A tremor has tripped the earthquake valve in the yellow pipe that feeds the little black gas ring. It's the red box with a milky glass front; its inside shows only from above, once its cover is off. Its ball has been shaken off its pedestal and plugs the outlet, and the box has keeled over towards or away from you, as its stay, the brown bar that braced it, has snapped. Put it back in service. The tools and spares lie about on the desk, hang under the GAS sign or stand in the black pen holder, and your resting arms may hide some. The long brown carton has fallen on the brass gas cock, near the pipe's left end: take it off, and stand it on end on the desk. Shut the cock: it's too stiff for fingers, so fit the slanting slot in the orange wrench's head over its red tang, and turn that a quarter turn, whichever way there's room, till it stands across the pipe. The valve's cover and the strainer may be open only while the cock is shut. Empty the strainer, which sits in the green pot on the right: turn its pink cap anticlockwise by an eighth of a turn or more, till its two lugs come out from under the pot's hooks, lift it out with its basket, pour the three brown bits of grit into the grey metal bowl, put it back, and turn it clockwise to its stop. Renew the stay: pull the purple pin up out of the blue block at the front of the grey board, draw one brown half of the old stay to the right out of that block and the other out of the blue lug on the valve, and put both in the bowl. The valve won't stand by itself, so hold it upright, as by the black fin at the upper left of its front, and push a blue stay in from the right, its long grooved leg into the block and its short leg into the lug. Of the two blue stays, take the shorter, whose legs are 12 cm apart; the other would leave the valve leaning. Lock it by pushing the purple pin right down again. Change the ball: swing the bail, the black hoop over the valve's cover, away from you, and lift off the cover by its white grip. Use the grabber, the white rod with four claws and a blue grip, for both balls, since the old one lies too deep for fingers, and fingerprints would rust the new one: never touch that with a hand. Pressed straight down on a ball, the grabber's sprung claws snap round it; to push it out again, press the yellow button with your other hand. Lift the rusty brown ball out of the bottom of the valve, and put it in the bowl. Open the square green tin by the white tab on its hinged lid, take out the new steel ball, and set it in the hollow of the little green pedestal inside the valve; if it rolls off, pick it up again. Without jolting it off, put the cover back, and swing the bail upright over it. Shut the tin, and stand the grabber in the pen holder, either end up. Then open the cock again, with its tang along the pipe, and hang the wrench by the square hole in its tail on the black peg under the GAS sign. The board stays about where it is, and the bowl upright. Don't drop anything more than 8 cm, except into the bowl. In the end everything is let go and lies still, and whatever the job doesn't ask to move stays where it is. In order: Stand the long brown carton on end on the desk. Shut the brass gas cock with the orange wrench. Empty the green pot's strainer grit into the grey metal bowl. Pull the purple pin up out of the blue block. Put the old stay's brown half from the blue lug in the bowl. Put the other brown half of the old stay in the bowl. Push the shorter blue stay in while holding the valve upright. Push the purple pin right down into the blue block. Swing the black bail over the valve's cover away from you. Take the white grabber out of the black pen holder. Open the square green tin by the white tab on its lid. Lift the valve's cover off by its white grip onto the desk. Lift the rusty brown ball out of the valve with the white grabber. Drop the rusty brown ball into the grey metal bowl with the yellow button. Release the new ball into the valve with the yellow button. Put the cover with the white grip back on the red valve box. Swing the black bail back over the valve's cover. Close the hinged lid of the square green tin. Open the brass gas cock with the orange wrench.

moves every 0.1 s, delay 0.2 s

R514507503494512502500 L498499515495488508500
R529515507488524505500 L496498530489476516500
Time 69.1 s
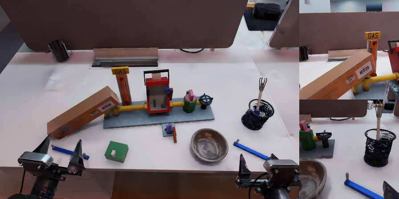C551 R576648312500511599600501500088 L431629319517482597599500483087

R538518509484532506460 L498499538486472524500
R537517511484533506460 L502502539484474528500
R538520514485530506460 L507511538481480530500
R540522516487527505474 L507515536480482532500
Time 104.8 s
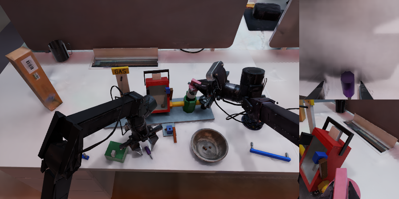C551 R536633376422522558557488581012 L489679329514596476588498547029

L483448516522516505500
L476452524534524507500
L472456529539527509500
L474455531540527508500
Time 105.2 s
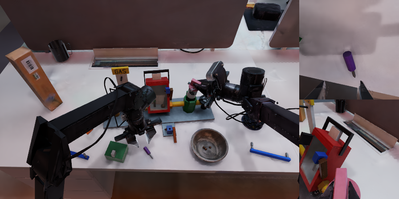C551 R536633376422522558557488581012 L485665333510599491593494535029

L475454530539527508500
L475452530539526509500
L479462524531520507500
L483471517524514505500
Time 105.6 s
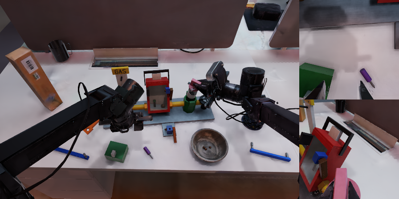C551 R536633376422522558557488581012 L475649341508593536600492498029

L492485510513508503500
L498491507507504502500
L500495505504501501500
L500496504
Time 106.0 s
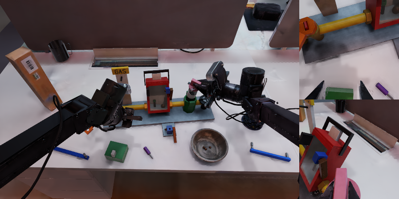C551 R536633376422522558557488581012 L470640346512582555598499480029

L500495505
L500495505
L500496503
L500497502
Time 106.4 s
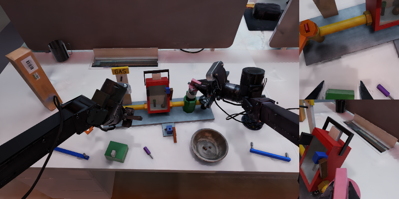C551 R536633376422522558557488581012 L470640347512582556598499480029

L500498501
hold
hold
R500505500
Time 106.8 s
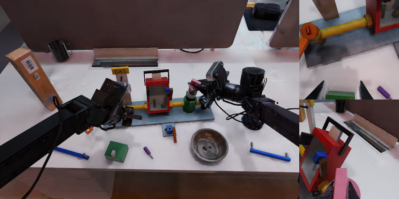C551 R536633376422522558557488581012 L470640347512581557598500480029

R500511500499499500490
R500518501495499499490
R499521501491499497490
R498518503488499496490
R497514506488499496490
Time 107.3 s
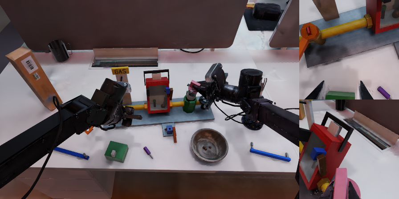C551 R536637377422524557557491582012 L470640347512581557598500480029

R498513505490500497490
R499511502494500498490
R500507500
R500503499
